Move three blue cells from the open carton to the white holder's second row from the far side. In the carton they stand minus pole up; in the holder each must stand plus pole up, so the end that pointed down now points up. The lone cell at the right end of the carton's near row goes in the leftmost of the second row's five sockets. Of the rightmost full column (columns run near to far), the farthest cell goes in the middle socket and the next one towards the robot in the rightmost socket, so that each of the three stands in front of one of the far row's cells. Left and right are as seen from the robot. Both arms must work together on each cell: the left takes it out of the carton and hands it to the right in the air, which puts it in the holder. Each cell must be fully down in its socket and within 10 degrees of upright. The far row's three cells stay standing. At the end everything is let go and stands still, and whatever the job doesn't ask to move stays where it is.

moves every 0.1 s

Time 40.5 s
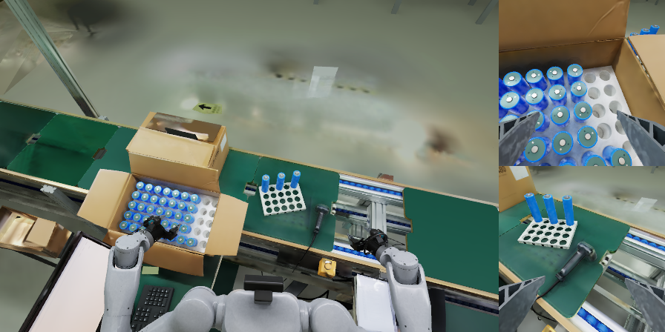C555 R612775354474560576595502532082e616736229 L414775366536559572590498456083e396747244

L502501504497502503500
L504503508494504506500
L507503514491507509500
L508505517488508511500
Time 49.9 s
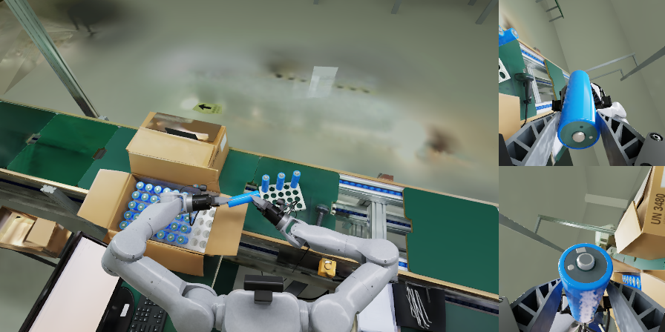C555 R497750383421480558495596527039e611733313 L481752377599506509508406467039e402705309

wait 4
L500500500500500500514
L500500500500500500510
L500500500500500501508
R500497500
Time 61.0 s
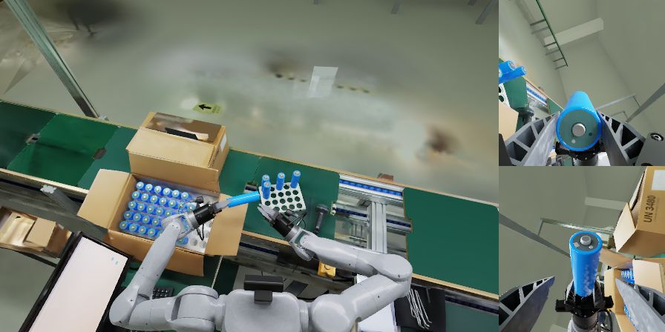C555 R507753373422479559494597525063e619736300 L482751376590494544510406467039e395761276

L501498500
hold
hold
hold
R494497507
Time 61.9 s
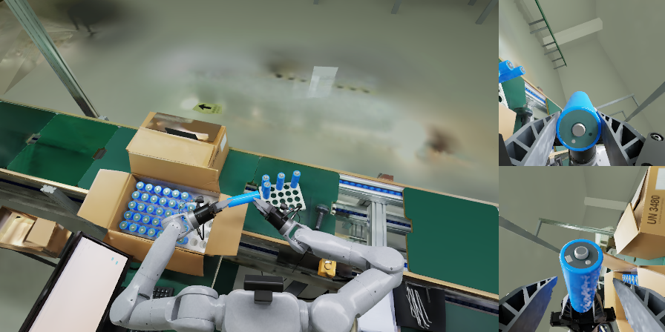C555 R500751380422479559494597525056e615736307 L482751376590493543509406467039e395761276

R483493513501498500495
R490497506501499499460
R495497501501499499460
R498499500500500500462
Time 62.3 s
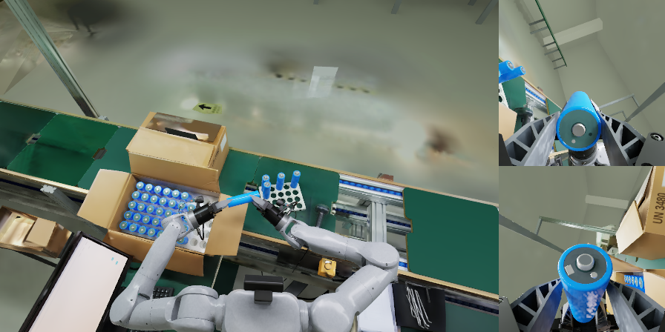C555 R497749383421479558494596526039e612736311 L482751377590493543509406467039e395761276

R498500500500500500462e500504499
R498500499500500500462
hold
hold
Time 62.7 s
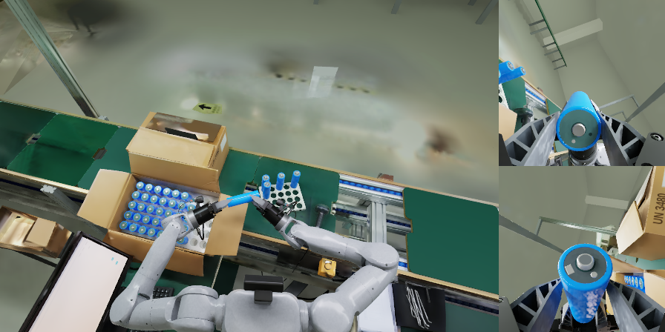C555 R497749383422479559494596526039e612737311 L482751377590493544509406467039e395761276

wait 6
L501500499500500500514
L501500499500500500509
L501500499500500500507
L499502501
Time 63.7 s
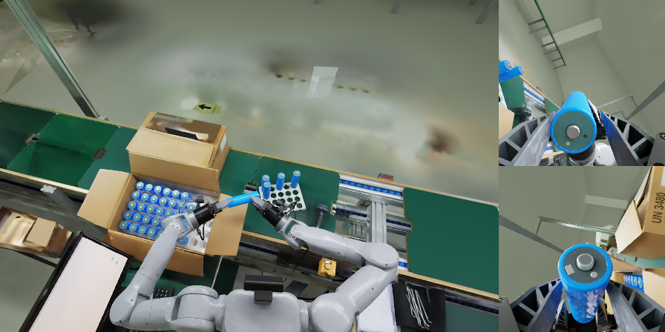C555 R497750382421480558494596526039e613737310 L482750376590493543508406467049e395761276

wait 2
R512498504 L487502498
R524498507 L475501495
R541505519502502492490 L465508499501503511500
R548512525504502485490 L461515502502507521500e483457507
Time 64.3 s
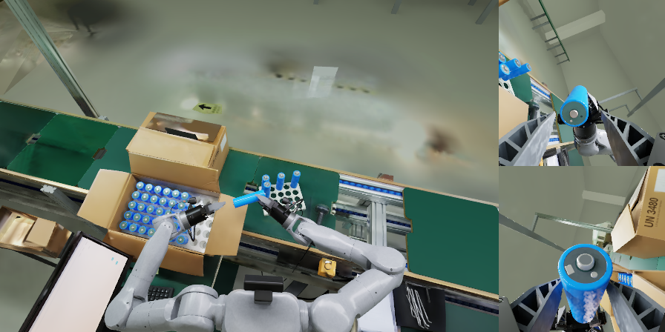C555 R506752385419485556500596527039e616735306 L472752374592501539515407465049e393755274

R545516531506503478490 L463514508504507526500e482442518
R537521533508503473490 L469517510504508529500
R532520532508502472490 L472516510504509529500
R532521532507502472490 L470515510504509529500
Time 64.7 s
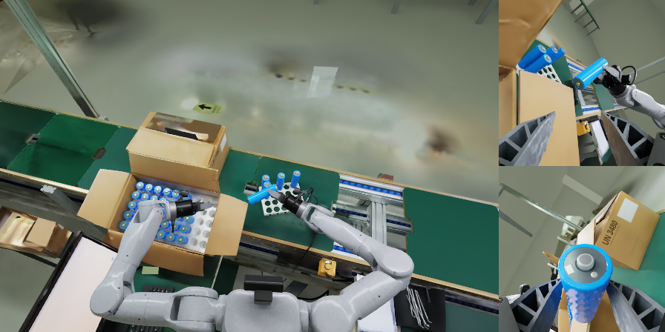C555 R519763397419511557537585537039e618729304 L460759376590535528544421458049e388737282

R530520532508502472490 L471510511507508526500e502477520
R518509520505501484490 L477505509504506520500e501474515
R517509520505501484490 L471508510506508524500e502469517
R512508514504501488490 L474506508503506521500e503466515
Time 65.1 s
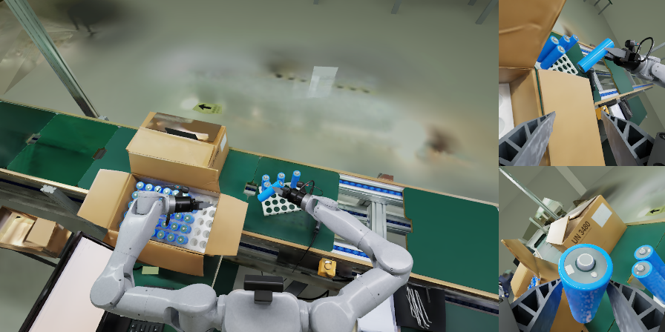C555 R526769405424527559558570543039e616726306 L457762377584549523553431451049e389733286

R519510520504502484490 L466509510503508528500e506456519
R524518525506501475490 L457513512505510536500e509448522
R529522532508501472490 L447516514507512544500e512445524
R525524531508501473490e487497517 L437516516508513550500e514443524
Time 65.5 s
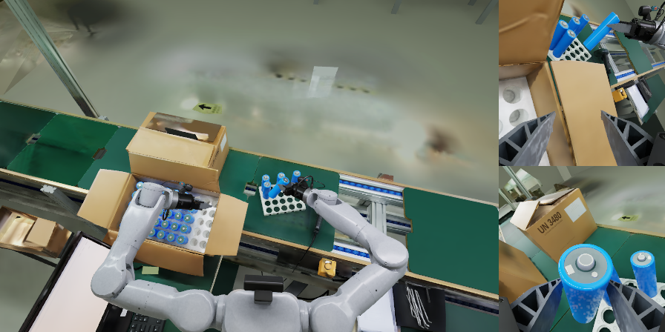C555 R537779416439546564579539548039e613723311 L452768379572568515562447442049e391724293

R520526527506501477490e487501517 L431515518509513553500e516444521
R514526522504501482490 L434512518509513550500e516450518
R509530518503501485490 L454509516508511538500e515466514
R505532517503501487490 L471517511505510529500
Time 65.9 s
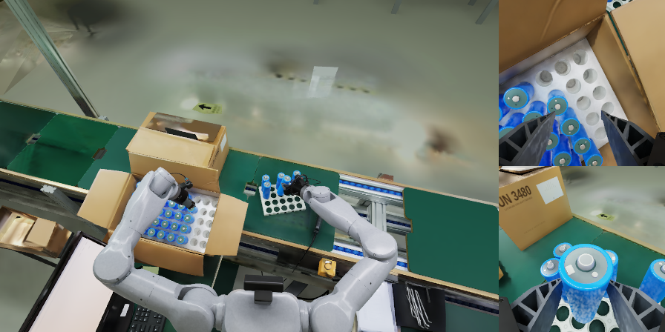C555 R542791424453556568586514549039e607724317 L430775384521597515569496428049e396709301

R502533515503500490490 L482529509503509524500
R500534513502500492490 L490536509502507521500
R500531511501501493490 L496535506501505515500
R499527510501501494490 L501530503500504509500
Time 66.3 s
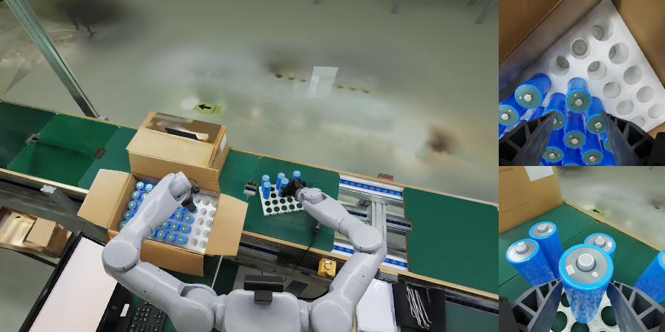C555 R542804429459559570587502549039e601728323 L426787388497598517560516422049e400708307

R500514506501500497490 L501516502500501504500
R501504503 L500506499
R503498503 Le502496501
R503498503 Le502495501
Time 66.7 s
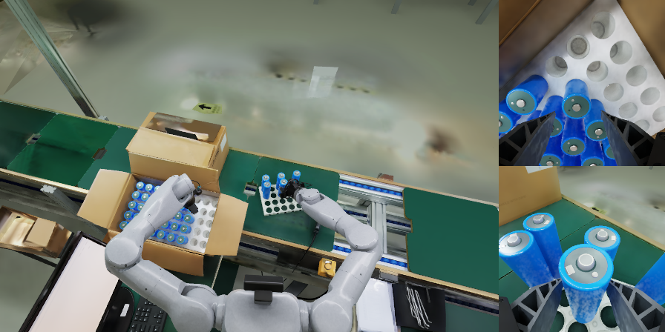C555 R541807429460560570587501549039e599730325 L427790388495598517560516421049e400708309

R502498503 L498500500
R502498503
R502499502
R502499501
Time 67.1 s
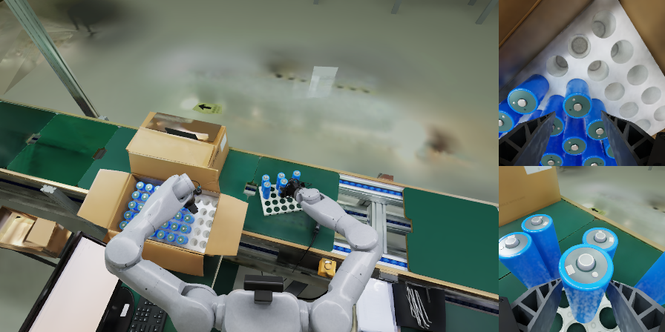C555 R542806430460559570587501549039e599730325 L427790389495598517559517421049e401707309

hold
hold
hold
hold
R499503503 L500510503
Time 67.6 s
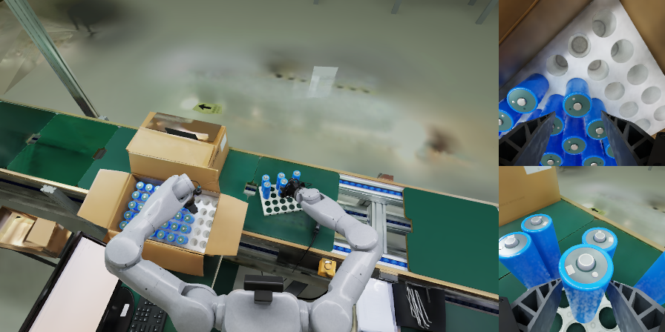C555 R542806430460559570587500549039e599730325 L427790389495598517560517422049e401708309

R499508506 L499520506500501500500
R498510503 L499524505
R498510500 L500523505
R498506499 L502521505e507502511
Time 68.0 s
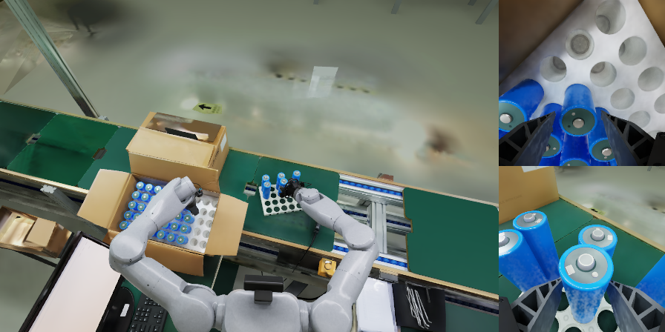C555 R542809432460559570587500549039e597731326 L427799391495598517559517421049e402710312

R499503499 L502520505e508501511
R499502499 L499512503
R499502499 L498505500
hold
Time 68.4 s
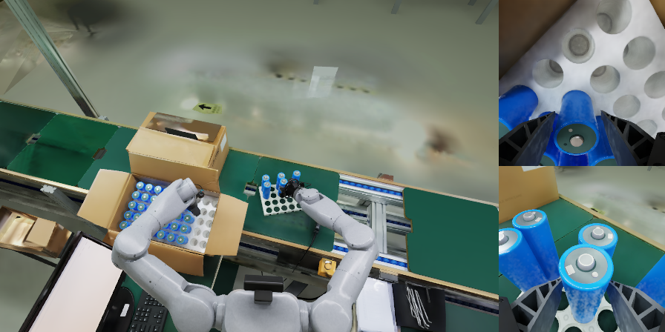C555 R542809432460559570587500549039e597732326 L427803392495598517559517421049e404711315

hold
hold
hold
hold
L500500501500500500460
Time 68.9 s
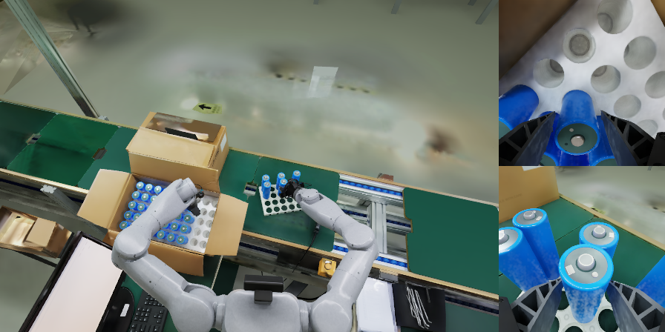C555 R541809432460559570587501549039e597732326 L427803392495598517559517421044e404710315

R500502500 L500500500500500500460
R500502500 L500501500499500500462
R500503500 L500501500499500500462e505492502
R500503499500497500490 L501499501500500500462e506490503
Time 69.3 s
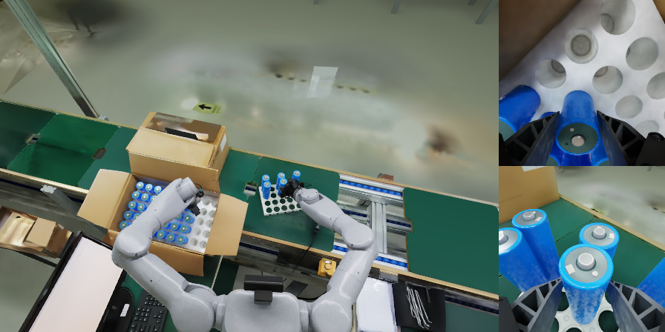C555 R541809432459559570587501550039e597732326 L427803392495598517559516421039e404709315

R500504499500494500490 L500497502
R500504499500492499490 L500496501
R501504499500491499490 L500495501
R501503500499491500490 L501494501
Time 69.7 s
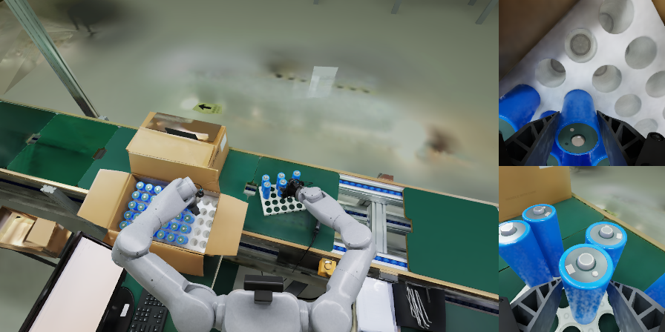C555 R541810431451558565580500560039e595733327 L427803392495599516559516421039e405707315

R501504500499491500490 L501493501e505489500
R501505500500494499490 L500493501e506487500
R501505500 L499493501
R500503499 L501495501
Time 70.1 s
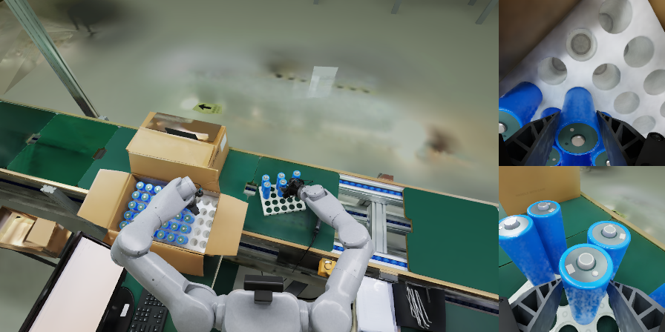C555 R541811432447558561576500566039e594734328 L426801392495599516559516421039e406705315

R501503499 L502497501
R501503499 L501497502
R501503499 L501497502
R501503499 L501497502
R501503499 L501498502
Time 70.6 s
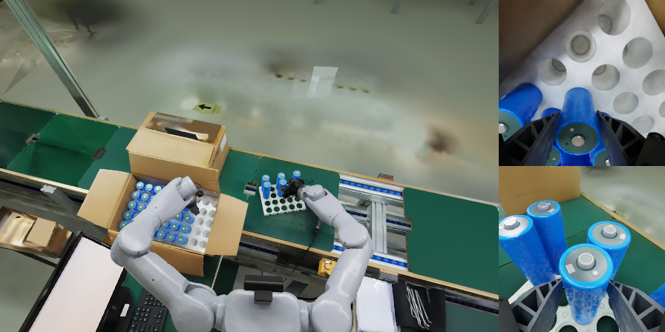C555 R541811432447558561576500566039e594734328 L427800392495599516559516421039e407704315

R501503499
R501503498
R501503498
R501503499
R501503498
R501503498
R501503498499499500525 L500499499
R501503498499499500525 L499498499
R502503499500500500521 L499494498
L499491496
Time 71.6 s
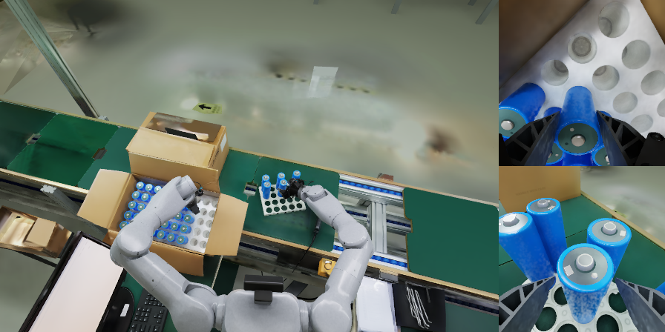C555 R541812432447558561575500566062e594734327 L427798392495598517559516421039e407703314

R504495495 L498486495e503485494
R508488490 L498483495e504482493
R515477485 L498479495
R518471481 L498479494
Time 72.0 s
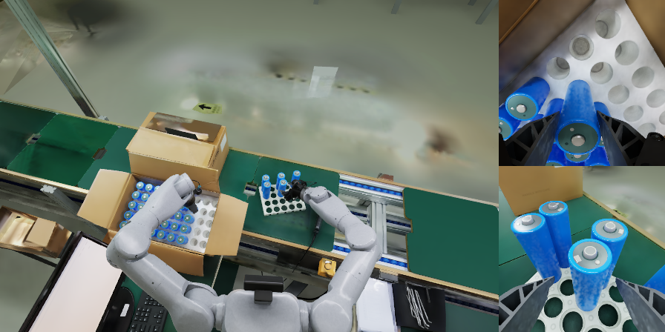C555 R544807426446559560575500566063e600730324 L426791390495598517559516421039e407698312

R508467476497501509500 L498479494
R496465473495502516500 L498480494
R487467473494503520500 L497480494e504483490
R481469474494503522500 L497480494e506481490
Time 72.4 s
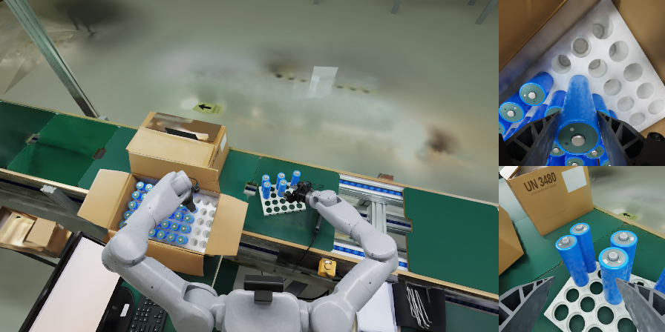C555 R541794415435551557574523563063e609726315 L426783388495599516559516421039e408693307

R479472475494502522500 L497469492499500498490
R479473474493502522500 L497460490498499495490
R479475474493502522500 L495457492496495485490
R479475473493502522500 L496459492493492476490
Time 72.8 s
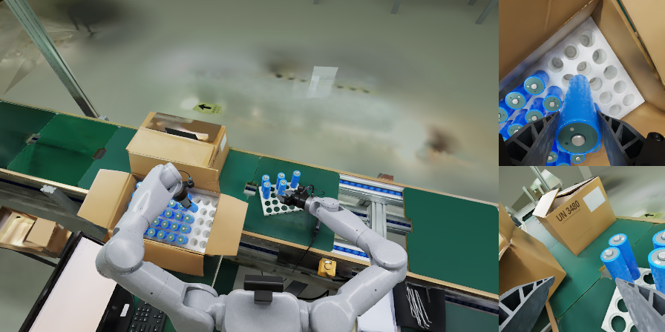C555 R532783404423535554564552556063e615728308 L427767383512599510563500423039e408688302

R479475473493503522500 L496464493492490473490
R478474473493502523500 L500467494492491473490
R478475473493502523500 L510475494491491473490
R479475474493502522500 L519482494491491473490
